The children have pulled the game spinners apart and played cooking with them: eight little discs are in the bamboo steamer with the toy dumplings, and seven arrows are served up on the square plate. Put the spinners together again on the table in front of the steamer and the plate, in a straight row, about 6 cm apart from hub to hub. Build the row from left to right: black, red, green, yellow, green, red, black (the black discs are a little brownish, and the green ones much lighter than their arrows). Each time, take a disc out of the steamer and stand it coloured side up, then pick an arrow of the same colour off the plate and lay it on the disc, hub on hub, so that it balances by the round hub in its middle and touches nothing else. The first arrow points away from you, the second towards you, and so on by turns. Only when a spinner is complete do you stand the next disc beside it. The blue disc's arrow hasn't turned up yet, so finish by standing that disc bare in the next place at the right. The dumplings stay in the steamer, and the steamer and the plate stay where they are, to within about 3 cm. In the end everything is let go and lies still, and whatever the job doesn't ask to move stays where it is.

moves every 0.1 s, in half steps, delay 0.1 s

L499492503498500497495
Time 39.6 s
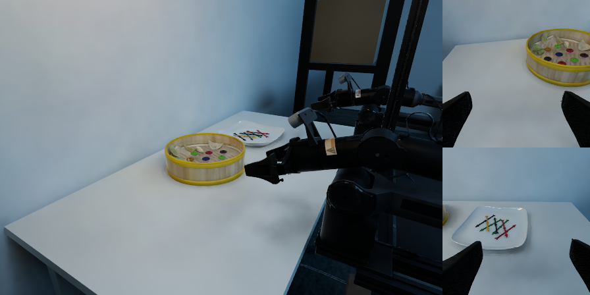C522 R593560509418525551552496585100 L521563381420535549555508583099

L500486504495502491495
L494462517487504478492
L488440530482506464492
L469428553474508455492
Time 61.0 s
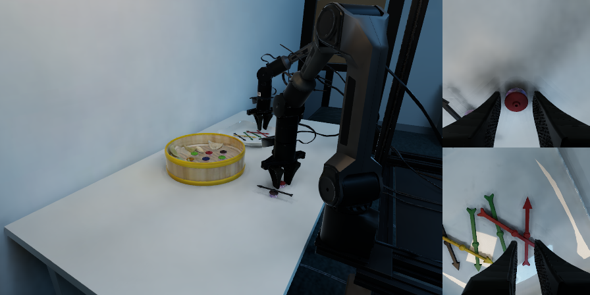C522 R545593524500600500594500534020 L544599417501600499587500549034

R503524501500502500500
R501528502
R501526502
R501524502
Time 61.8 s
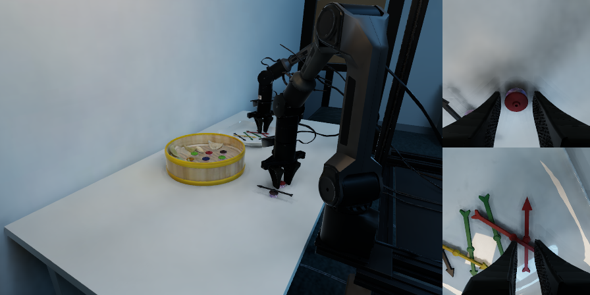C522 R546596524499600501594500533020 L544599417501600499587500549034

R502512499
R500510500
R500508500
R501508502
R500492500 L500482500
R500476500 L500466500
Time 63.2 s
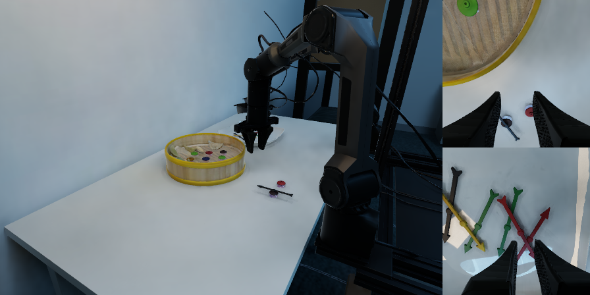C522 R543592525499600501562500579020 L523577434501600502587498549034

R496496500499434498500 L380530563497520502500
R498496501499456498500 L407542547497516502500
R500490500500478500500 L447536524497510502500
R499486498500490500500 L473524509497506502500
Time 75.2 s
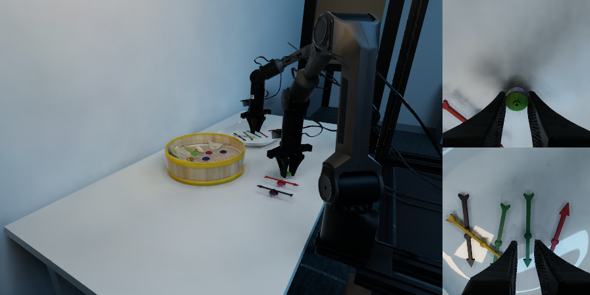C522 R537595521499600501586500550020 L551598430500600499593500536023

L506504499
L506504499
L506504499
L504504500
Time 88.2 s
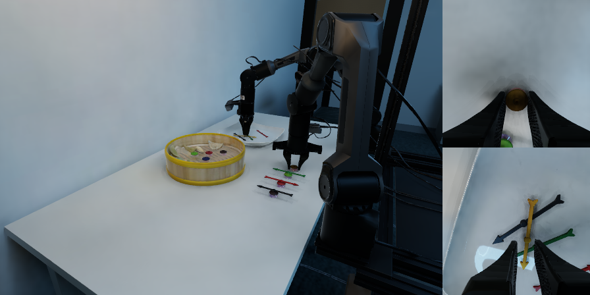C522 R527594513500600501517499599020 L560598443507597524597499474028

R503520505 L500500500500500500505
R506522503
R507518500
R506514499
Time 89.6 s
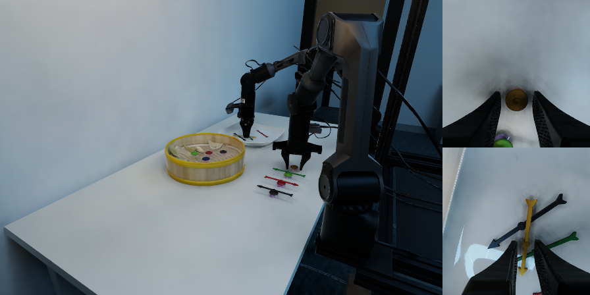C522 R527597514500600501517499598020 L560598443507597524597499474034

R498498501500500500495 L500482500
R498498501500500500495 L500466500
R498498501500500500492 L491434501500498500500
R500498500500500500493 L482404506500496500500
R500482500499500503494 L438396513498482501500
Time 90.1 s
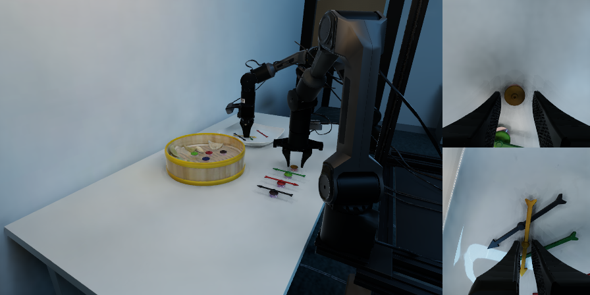C522 R527597514500600501517499598012 L560593443508597524597498476034

R498464501 L396402517496468500500
R503446489499502503495 L349426519493454500500
R509430476500504504495 L322444521493446500500
R527440435499512503495 L309468519491446501500
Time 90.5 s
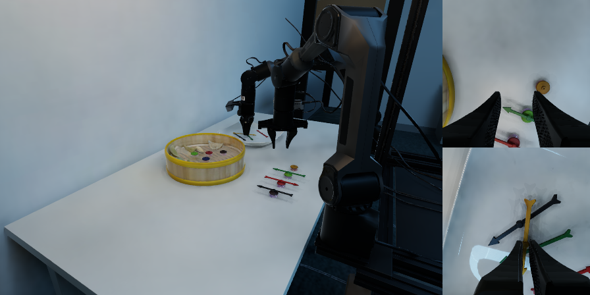C522 R527593514499600501517499598008 L544579447505597523600496495034

R545460402497518499506 L306486516490446499500
R562482364497522495500 L305492515491450501500
R568492347497524495500 L306490514492452502500
R569494341498524501500 L315496513490458503500
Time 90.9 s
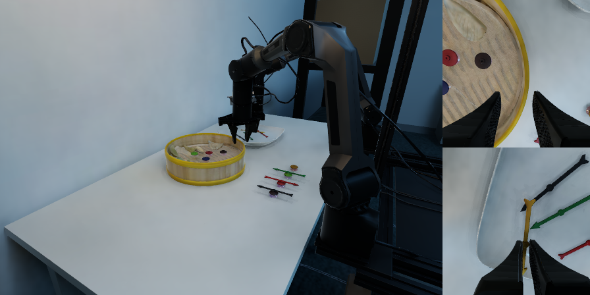C522 R537588495502600500527499596008 L508578452499598519596495529034

R569494341499522503500 L321502512491462505500
R568494342499520503500 L357520505493470504500
R568494342499518503500 L388532498493476504500
R567500349499514503500 L432528495495486503500
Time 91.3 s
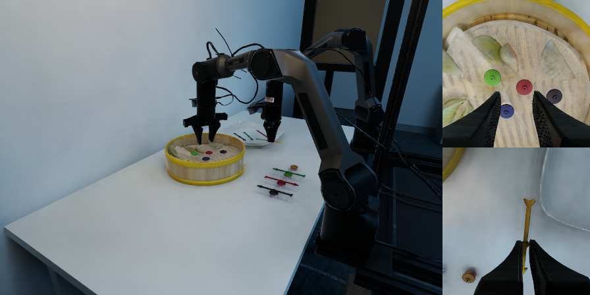C522 R547587472502600500536499593008 L486581455495599516589497545034

R568504354499514503500 L462516494497494502500
R557518379499510503500 L482500492
R545530402499510503500 L487490494
R527530440499506503500 L487488494
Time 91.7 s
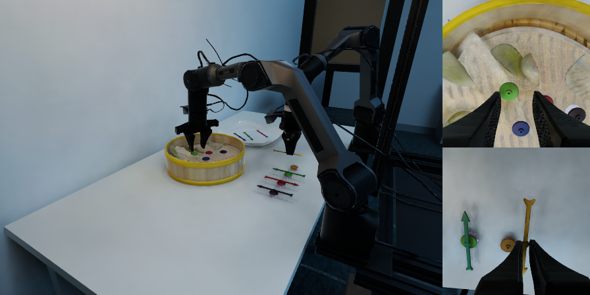C522 R559590447501600500541500591008 L481586455495599514587498549034

R516528468 L487488494
R509518488 L489488493
R507510496 L488488491
R506506499 L489490493
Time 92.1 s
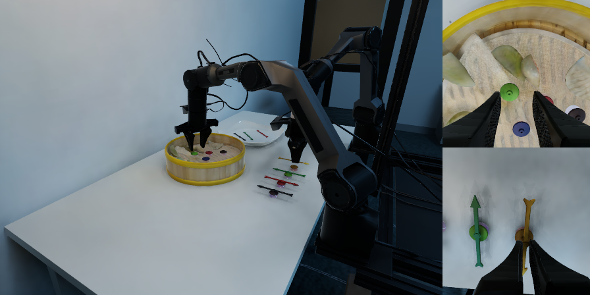C522 R560592443500600500542500591008 L480586455494599514587498549034

R505504501 L493492495
R504504500 L496494498
R504504500
R504504500
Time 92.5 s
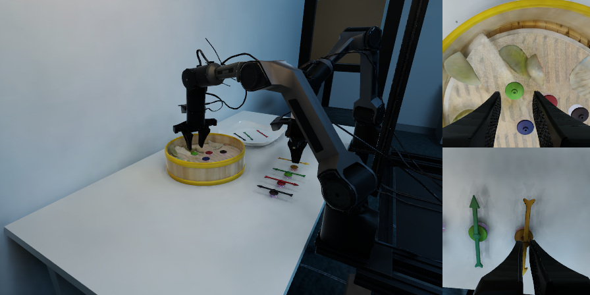C522 R560593443500600500543500590008 L479585454494599513587499550034

hold
hold
hold
hold
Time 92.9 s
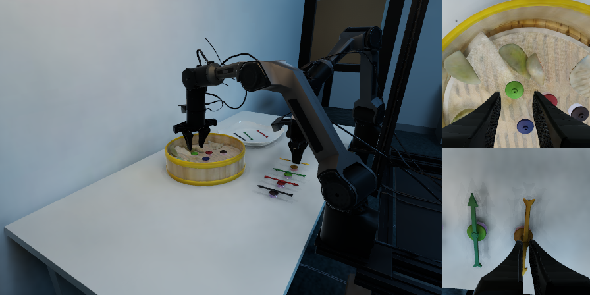C522 R561593443500600500543500590008 L479585454494599513587499550034

R502506499 L498508501
R502512496 L494520501
R502512496 L492530502
R501510497 L492542502
R500506500 L496542500
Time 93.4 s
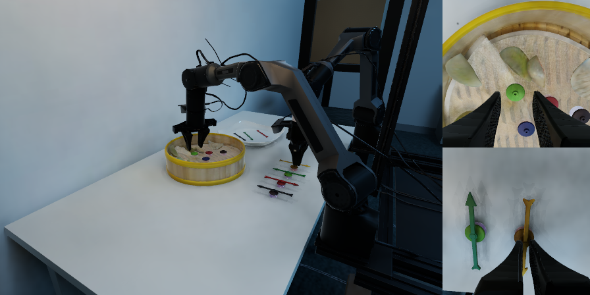C522 R561595443500600500543500590008 L478586455493599514587499549034

L499538498
L501528497
L501522497
L501520497
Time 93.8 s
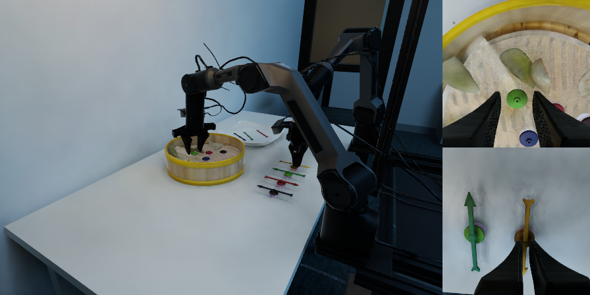C522 R561595443500600500543500590008 L478589455493599514587499549034

L501518497
L502518496
L502516496
L501510497
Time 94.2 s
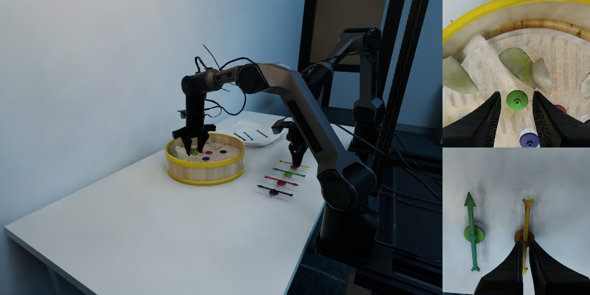C522 R561595443500600500543500590008 L478590455493599514587499549034

hold
hold
hold
hold
R500500500500500500514 L500500500500500500495
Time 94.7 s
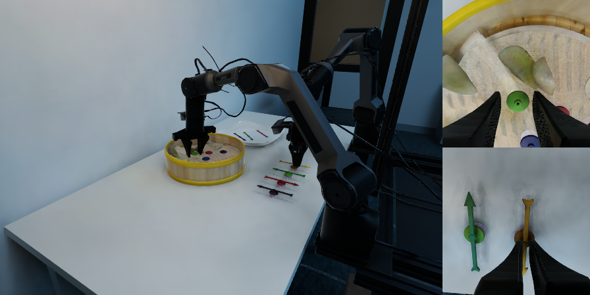C522 R561595443500600500543500590008 L478591454493599513587499549034

R500500500500500500513 L500498500500500500495
R500500500500500500508 L500498500500500500492
L500500500500500500492
L500500500500500500492
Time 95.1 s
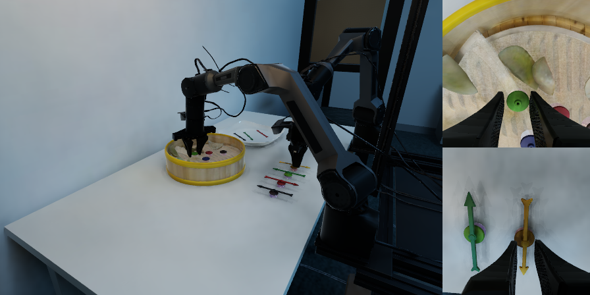C522 R561595443500600500543500590020 L478591454493599513587499549024

hold
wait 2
R500484500
R500468500 L500500500500500500507
R495454507500494500500
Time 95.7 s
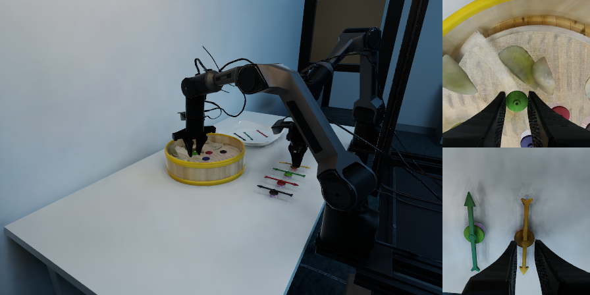C522 R561595443500600500543500590020 L478591454493599513587499549023

R492442514499488503500
R482452541499466503500
R472466567501450502500
R463478591501430502500
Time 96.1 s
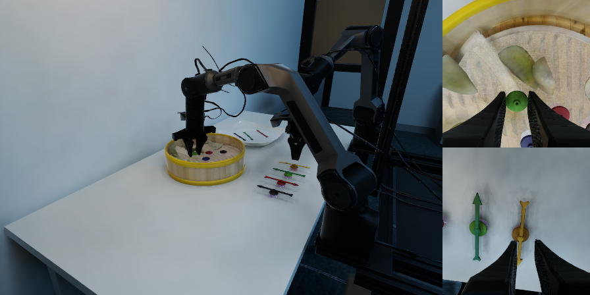C522 R559589447500600500530500596020 L478591454493599513587499549023

R457484601501420502500
R456484607501412502500
R454484608501410502500
R454486608503408501500 L500482500
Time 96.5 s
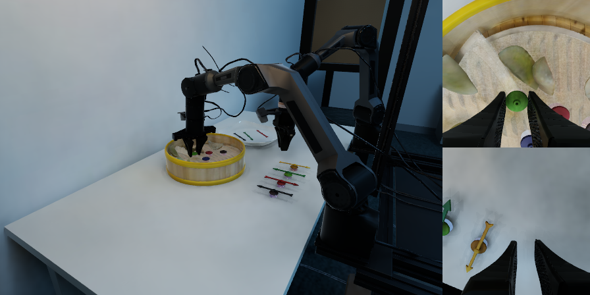C522 R551588465499600500484500599020 L478591454493599513587499549023

R456490607502408499500 L500464500503500501500
R459494608502406499500 L507438500
R459494608502406499500 L514416501504500502500
R459494608501404497500 L557414506504502502500
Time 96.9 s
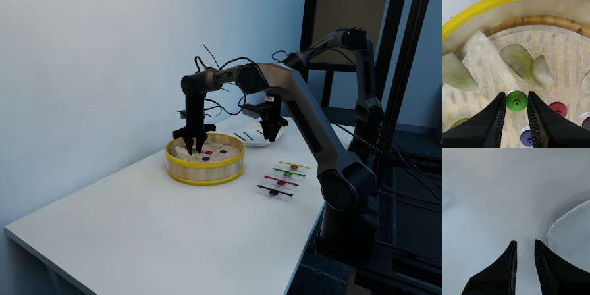C522 R543588483498600501437498578020 L479587454494599513587499549023

R458492606501404497500 L597426508503504501500
R459492605501402497500 L648456508500508500500
R461492604501402497500 L678480512499512498500
R464500597501404497500 L690490512502516499500
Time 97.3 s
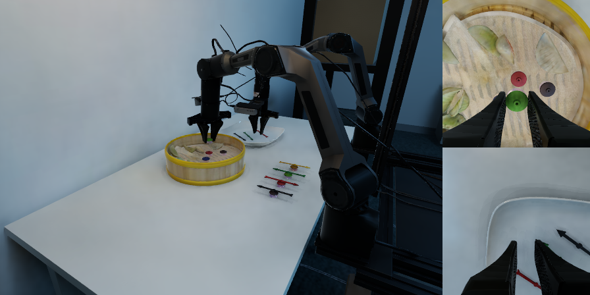C522 R536588499499600502409498540020 L495578454495599513588498547023

R466508592499408498500 L690492512503516501500
R474524571499426498500 L687496511504518502500
R482536552498444497500 L687500511504520502500
R490530527496468498500 L686524509504522502500
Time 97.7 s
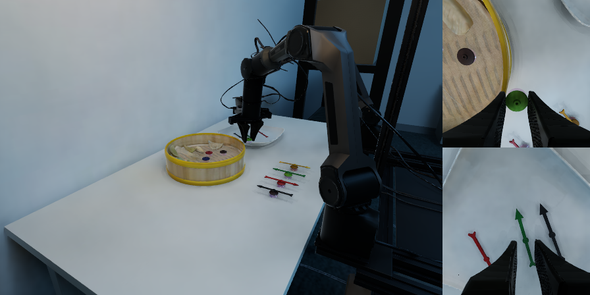C522 R531591514499600503400500493020 L527579455497599512593498537023

R491520512496482500500 L685546508504524502500
R492506502498492504500 L666564507504522502500
R492498498 L646572507505520501500
R492494498 L600568509505512501500
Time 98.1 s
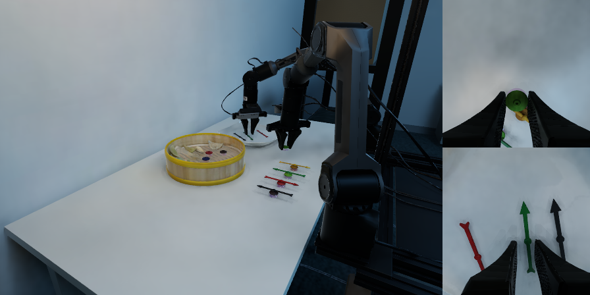C522 R530596517501600502402501482020 L560588455498599514598499522023

R496494498 L563564505503508501500
R498494497 L532544502
R498494497 L514528504
R498494497 L506514503
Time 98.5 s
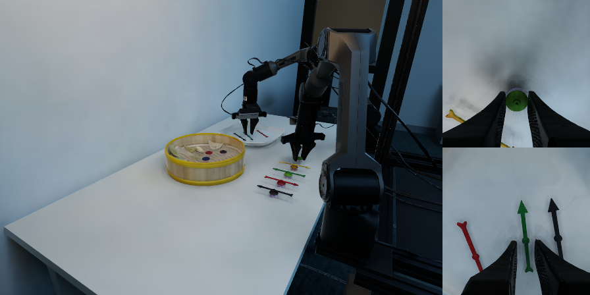C522 R530596517501600502402501482020 L567597456499599514598499519023

R497494499 L505506501
R498496501 L504504500
R498496501 L506502499
R498496501 L504502500
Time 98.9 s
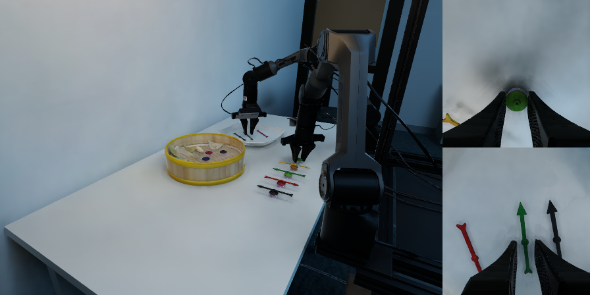C522 R530596516500600501402501482020 L567597456499599515598499519023

R498496501 L504502500
R498496501 L504502500
R498496501 L504502500
R498496501
hold
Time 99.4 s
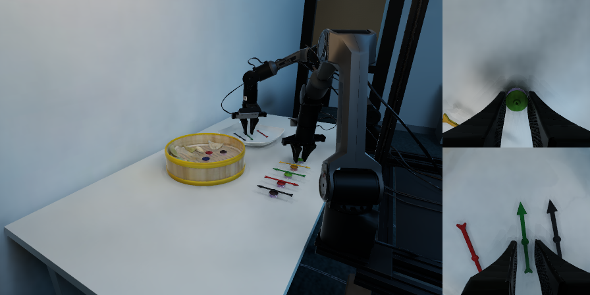C522 R530595516500600501402500482020 L567598456498599515598499519023

hold
hold
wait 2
R499506503 L498500501500500500514
R499514505 L498500501501500502512
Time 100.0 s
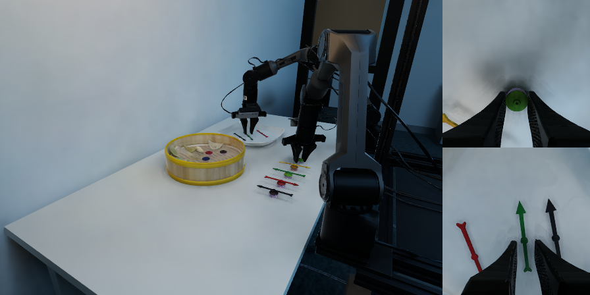C522 R530595516500600501402500482020 L567598456498599515598499519028

R499516505 L500500500501500502506
R499518503
R502518499
R503518498
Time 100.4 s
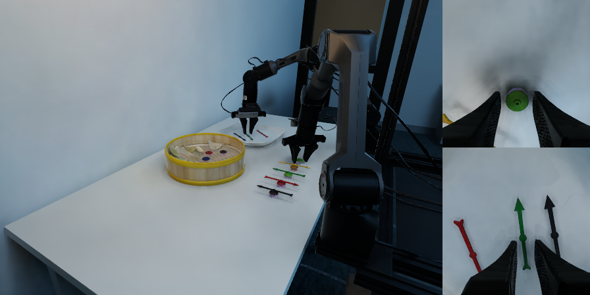C522 R529595517499600501402499482020 L567598456498599515598500519034

R503518498
R505518497
R505518497
R505514497
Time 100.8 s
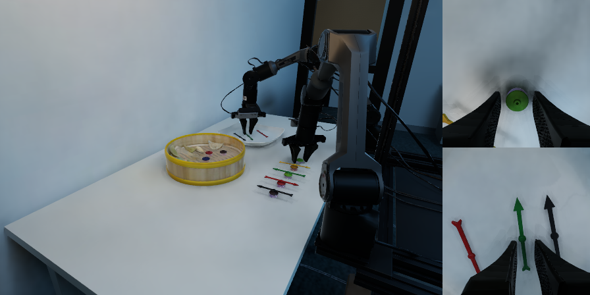C522 R529596517499600501402499482020 L567598456498599515598500519034

R503510498
R503506498
hold
hold
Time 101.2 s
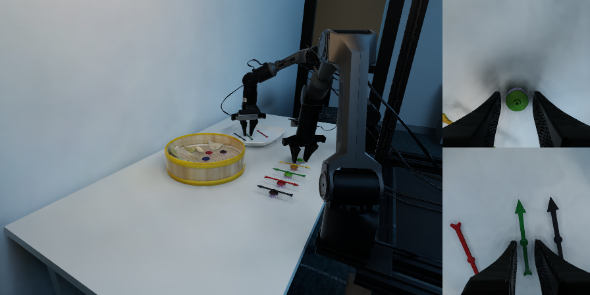C522 R530597517500600501402500482020 L567598456497599515598500519034

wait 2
R500500500500500500495 L498484501
R500500500500500500495 L498468501
R500500500500500500492 L493434500
R500498500500500500493 L485406502500498500500
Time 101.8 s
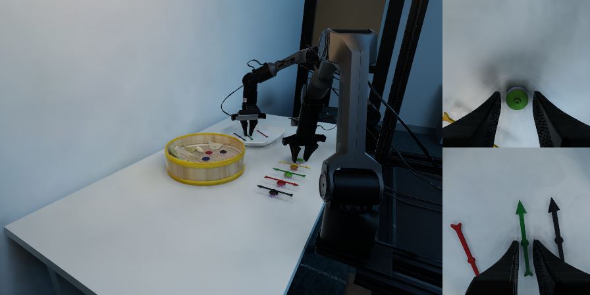C522 R530597517500600501402500482014 L567595456497599515598500519034

R500482500500500500494 L446398504499496498500
R500466500 L409404502499494498500
R504446495500508500495 L361430500497492499500
R510428489500516500495 L337450498496492498500
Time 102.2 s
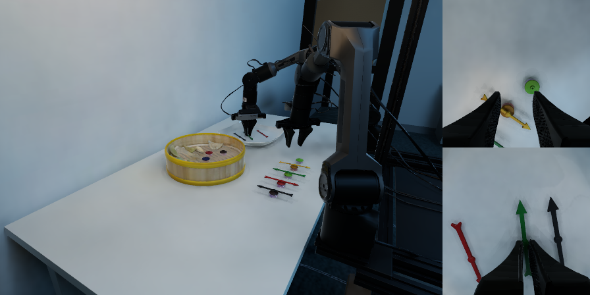C522 R530596517500600501402500482008 L555581456496599514598501521034

R529436471498542501495 L324468496496492498500
R545452455498566501506 L321482496496494498500
R562474436497588499500 L324496496495496496500
R567488428498600501500 L326500495495498496500
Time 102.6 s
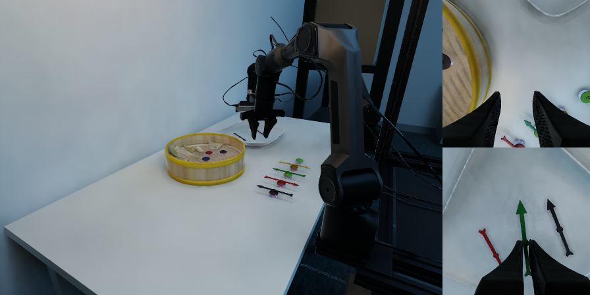C522 R537588511502600500401502513008 L525577456496599513596501527034

R565492425499606503500 L335506495495500496500
R561492425500606504500 L344512494495502496500
R555490424500606504500 L377528496495504496500
R552490423500604504500 L407540496498504497500
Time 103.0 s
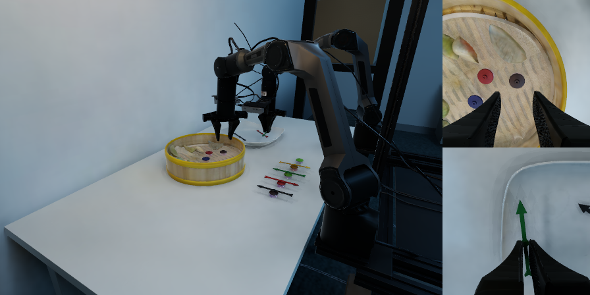C522 R549588498503600499425502566008 L497579456496599510596501527034

R549492421500602504500 L450536497
R547492417500602504500 L477526500
R543492415502600503500 L491508505
R539492412502598503500 L494500506
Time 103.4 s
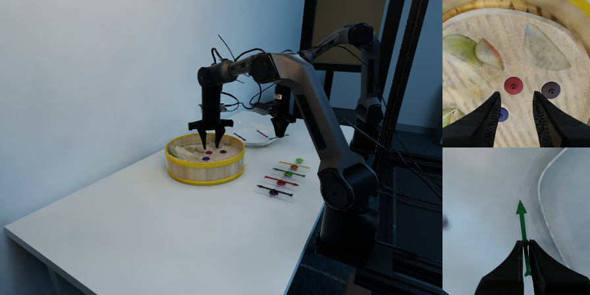C522 R557588486502600499465502594008 L492585455497600508597501526034

R534492411500596504500 L494496506
R531492410500596504500 L494496506
R527496412500592504500 L495496503
R525500411502588503500 L495496503
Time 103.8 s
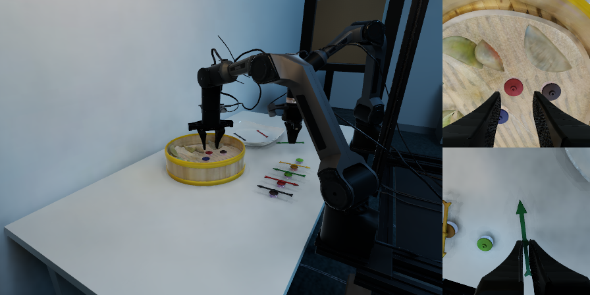C522 R565588468502600499524500597008 L492585455497600509597500526034

R519516426502574503500 L495496503
R516528440502562503500 L496498505
R508530465501538502500 L499498503
R502526483501522502500
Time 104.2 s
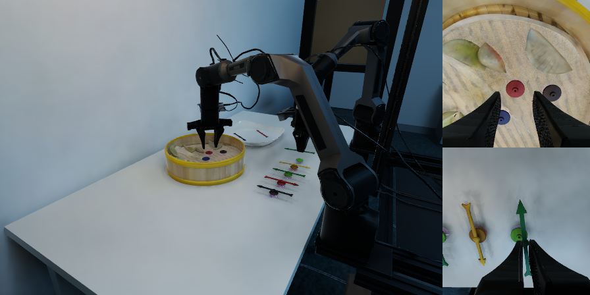C522 R569591456501600499557500582008 L491585456498599510597500526034

R497514495501508502500
R497508499
R498504501
hold
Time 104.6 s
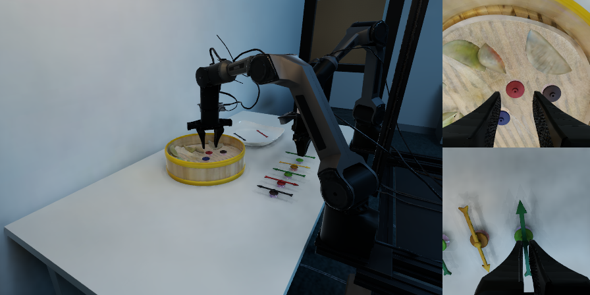C522 R568592456500600499560501580008 L491585456498599510597500526034

hold
hold
R500508500 L498512501
R502512499 L497522502
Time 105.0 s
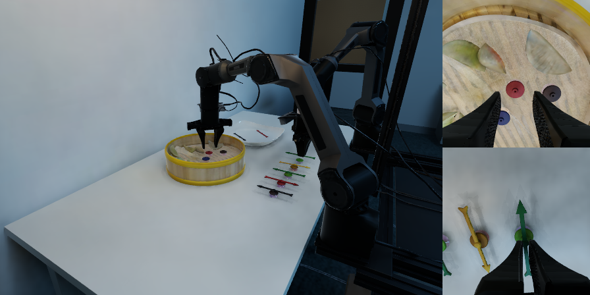C522 R568593456500600499561501580008 L491585456498599510597500526034

R502514499 L497534502
R500512500 L495538503
R498506501 L496534500
L499526498
